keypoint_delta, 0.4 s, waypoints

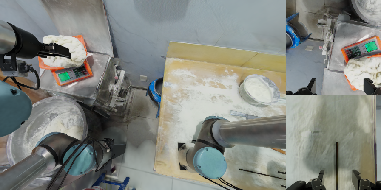R 703 715 -176, 0 100 0, -20 0 -98, 54. L -329 339 306, 0 88 48, -100 -2 3, 88. Camera 767, -2 92 38, 100 2 0

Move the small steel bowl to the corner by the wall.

R528491616530467562535510577 L500500500495500500504500500
